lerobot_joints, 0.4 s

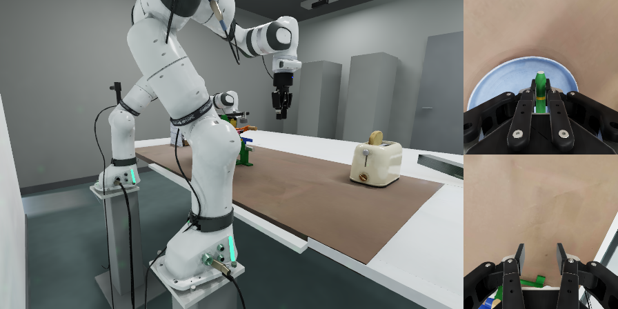R joints -25 -31 30 -129 16 101 76, 403 -311 273, 0 0 -100, -97 -25 0, 45. L joints -13 39 9 -75 -20 102 46, 677 332 63, -20 -24 -95, -62 -72 31, 14. Camera -346 -914 327, 62 75 -22, 77 -64 0
{"right_j1.pos": -25.2, "right_j2.pos": -31.1, "right_j3.pos": 29.8, "right_j4.pos": -129.2, "right_j5.pos": 15.7, "right_j6.pos": 100.5, "right_j7.pos": 75.6, "right_grip.pos": 51, "left_j1.pos": -12.9, "left_j2.pos": 38.9, "left_j3.pos": 9.1, "left_j4.pos": -75.5, "left_j5.pos": -20.1, "left_j6.pos": 101.8, "left_j7.pos": 45.9, "left_grip.pos": 16}

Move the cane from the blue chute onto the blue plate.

{"right_j1.pos": -25.2, "right_j2.pos": -31.1, "right_j3.pos": 29.8, "right_j4.pos": -129.2, "right_j5.pos": 15.7, "right_j6.pos": 100.5, "right_j7.pos": 75.6, "right_grip.pos": 51, "left_j1.pos": -12.6, "left_j2.pos": 40.6, "left_j3.pos": 9.3, "left_j4.pos": -73.6, "left_j5.pos": -20.5, "left_j6.pos": 101.6, "left_j7.pos": 46.8, "left_grip.pos": 0}
